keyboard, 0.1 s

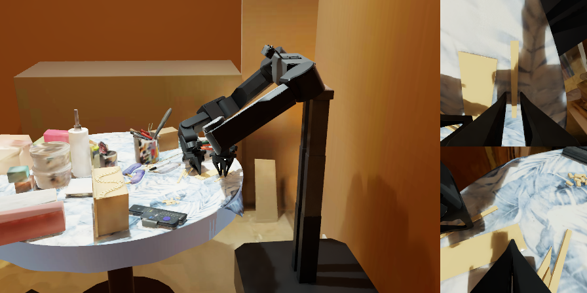R -89 777 1803, 31 67 -67, -91 0 -42, 0. L 13 780 1798, 1 100 0, 84 -1 -54, 23. Camera 796, 0 34 94, 100 0 0

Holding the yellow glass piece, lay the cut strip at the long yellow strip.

R> d1 r1 s1 L> s1
